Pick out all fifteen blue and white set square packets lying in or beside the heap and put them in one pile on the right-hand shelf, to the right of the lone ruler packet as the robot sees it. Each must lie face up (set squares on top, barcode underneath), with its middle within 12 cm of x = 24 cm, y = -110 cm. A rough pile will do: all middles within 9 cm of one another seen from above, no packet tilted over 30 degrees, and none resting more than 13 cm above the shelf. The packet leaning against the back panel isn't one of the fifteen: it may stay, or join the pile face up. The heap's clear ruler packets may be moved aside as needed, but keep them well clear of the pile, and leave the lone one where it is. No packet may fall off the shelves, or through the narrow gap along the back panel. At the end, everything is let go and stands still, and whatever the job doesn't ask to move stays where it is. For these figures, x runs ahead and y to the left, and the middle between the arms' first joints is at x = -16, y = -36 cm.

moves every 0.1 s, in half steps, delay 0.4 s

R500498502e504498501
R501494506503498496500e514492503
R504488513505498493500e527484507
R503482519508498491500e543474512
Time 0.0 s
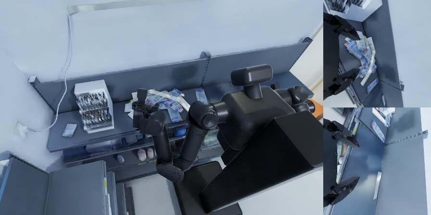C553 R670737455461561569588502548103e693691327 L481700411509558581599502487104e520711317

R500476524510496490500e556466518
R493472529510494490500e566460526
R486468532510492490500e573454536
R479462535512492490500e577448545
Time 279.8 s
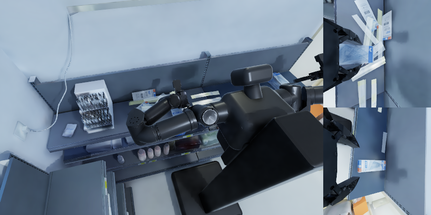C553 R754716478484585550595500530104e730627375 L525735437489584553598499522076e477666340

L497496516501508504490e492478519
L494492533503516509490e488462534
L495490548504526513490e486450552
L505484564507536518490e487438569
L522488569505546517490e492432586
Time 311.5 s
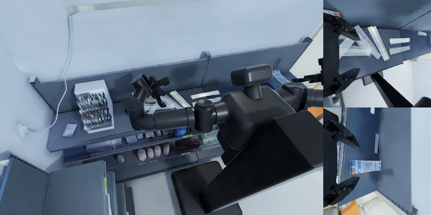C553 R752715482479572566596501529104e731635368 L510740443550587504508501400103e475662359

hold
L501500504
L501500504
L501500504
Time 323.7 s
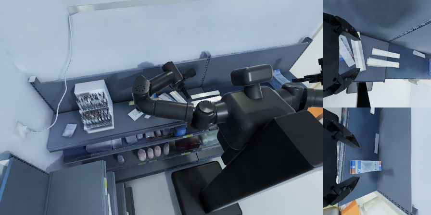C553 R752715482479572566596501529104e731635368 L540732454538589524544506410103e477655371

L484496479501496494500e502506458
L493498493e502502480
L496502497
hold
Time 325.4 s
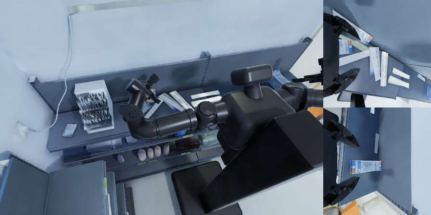C553 R752715482479572566596501529104e731635368 L477739447532585541569509428103e476659341

L494502497
hold
hold
hold
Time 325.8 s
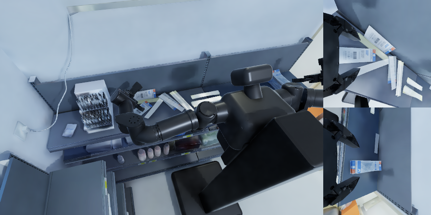C553 R752715482479572566596501529104e731635368 L461743439528587542573509432103e477660337

hold
L502524502502500502500e499500508
L504570499503502505500e497504516
L506588489501502504500e494504519
L504554487e498502512
L503518494
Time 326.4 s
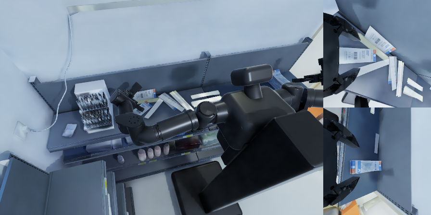C553 R752715482479572566596501529104e731635368 L461744439527586543573511433103e477660338

hold
hold
hold
hold
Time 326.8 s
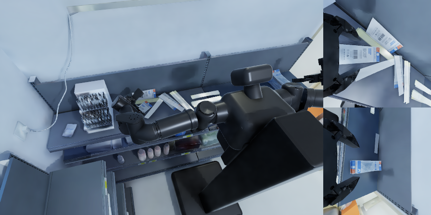C553 R752715482479572566596501529104e731635368 L462755438526586544573513432103e477660339

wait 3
L500502500500500500483
L500504500500500500483
L500504498498500500486
L500504500498500500493
L500504500
L500506498
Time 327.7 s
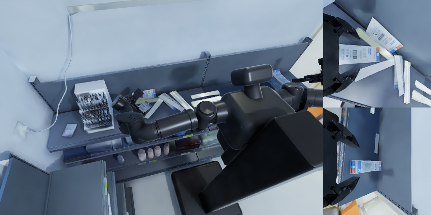C553 R752715482479572566596501529104e731635368 L462756438526586544573513432092e477660340

L498506498
hold
L500502500
L502504500
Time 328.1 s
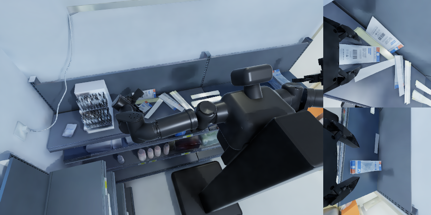C553 R752715482479572566596501529104e731635368 L462756438526587543573512432086e477660341

L502506500
hold
L498504500
hold
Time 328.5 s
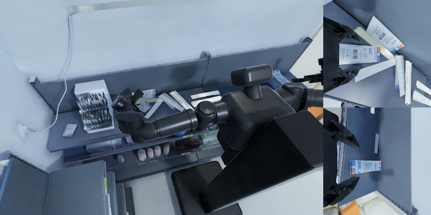C553 R752715482479572566596501529104e731635368 L462757438526587543573512432086e477660341

L500506500
L500506498
L501508496
L500500500
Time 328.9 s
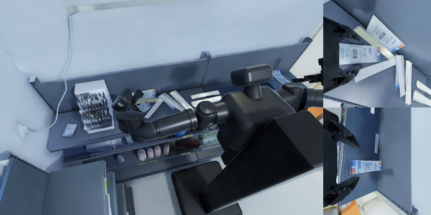C553 R752715482479572566596501529104e731635368 L462758438526586543573512432086e476660341

hold
hold
hold
L500500500
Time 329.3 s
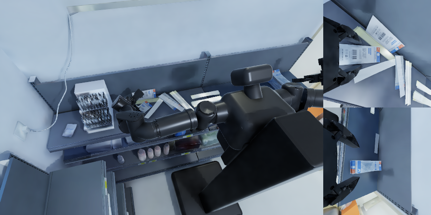C553 R752715482479572566596501529104e731635368 L462757439526586544573512432086e476660342

L502498500
L502496500502500500492
L500494500502500500492
L496496497502500500478
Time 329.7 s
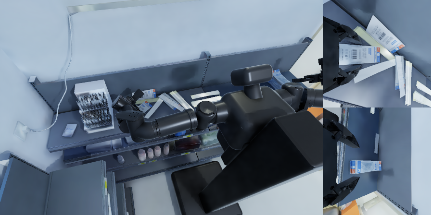C553 R752715482479572566596501529104e731635368 L462758438526587543573512432086e476660342

L496496497500500500481
L496500497500500500486
L496500497500498500487
L496490497500498500487
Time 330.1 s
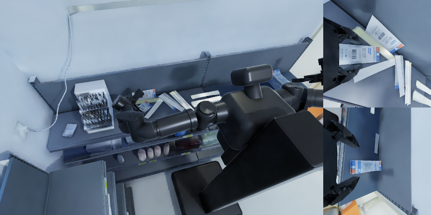C553 R752715482479572566596501529104e731635368 L462757439526586544572513432076e476660341

L498482498
L500462500
L500446500
L503430484
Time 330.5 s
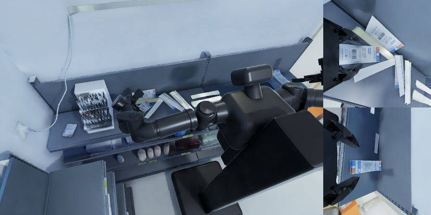C553 R752715482479572566596501529104e731635368 L462756438526587543572512432076e477660340

L506424469
L508422457
L509422453
L505452472
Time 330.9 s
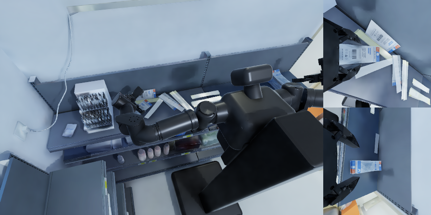C553 R752715482479572566596501529104e731635368 L463746435526587542572512432076e479660333

L499482494
hold
hold
hold
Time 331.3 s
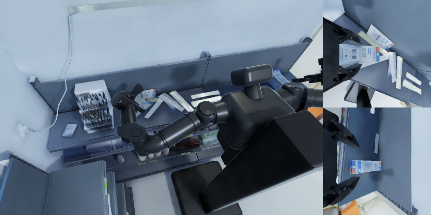C553 R752715482479572566596501529104e731635368 L464734428526586543573512432076e482661324

L509498508502502498490e497498504
L537498529505510495490e491492519
L581502555506522489490e480486541
L630506577508530481490e472484564
L677508589511536474490e470486584
L724508588511540463490e471494602
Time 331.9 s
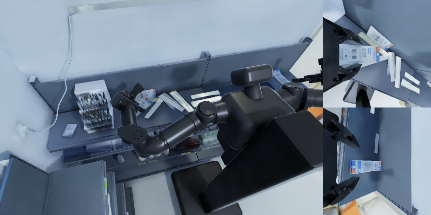C553 R752715482479572566596501529104e731635368 L467734430528585545571512431076e482660326

L763506576509538451490e476510620
L790498559507534438490e487530628
L802482541503526427490e501552630
L797464524496516420490e516574627
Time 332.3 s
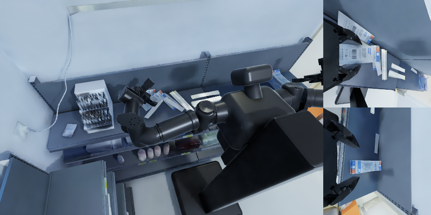C553 R752715482479572566596501529104e731635368 L500733449553573543556508418076e477659341

L779452510489508417490e534592616
L747442504479498415490e548606602
L710440508471490415490e562614582
L671448511465484423490e572614562
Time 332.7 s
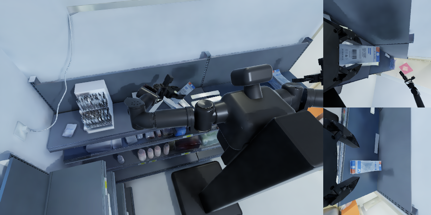C553 R752715482479572566596501529104e731635368 L564724461589528535541484410076e478670366

L634462514460482432490e576608542
L603476513460482442490e575594524
L577490512464484453490e567578512
L555498508470488466490e554556506
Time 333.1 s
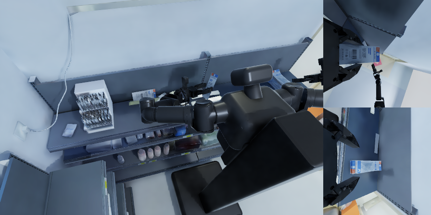C553 R752715482479572566596501529104e731635368 L601712466588484545530446421076e489689382

L532500504481494480490e532534502
L512498500494498491490e514514499
hold
hold
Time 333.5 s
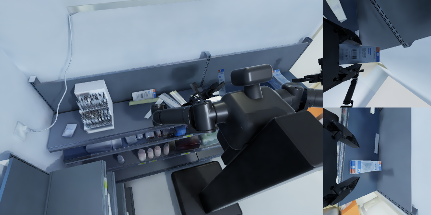C553 R752715482479572566596501529104e731635368 L614710469577473558520424438076e499701386

hold
hold
hold
hold
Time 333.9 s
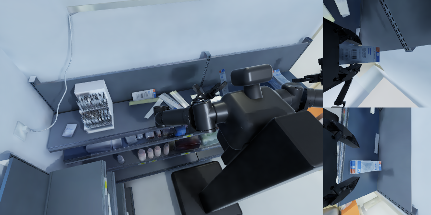C553 R752715482479572566596501529104e732635369 L616710469575471559517421441076e502704386

R478504508501496504500e503502509
R417514530503484517500e508508526
R332528551504468535500e515518553
R256532557505458552500e516528578
R206526542505452564500e515540596
R180512515504450576500e509554607
R183492487501452586500e500568614
R208476461496460589500e490580612
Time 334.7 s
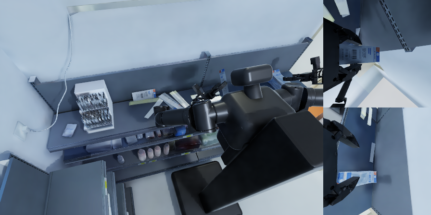C553 R723718491452561563586520546104e733639378 L616710469575471559517421441076e502704386

R248462446492470588500e479588604
R291458440487478585500e469592592
R338462442484486576500e464592577
R377472449482494564500e461584560
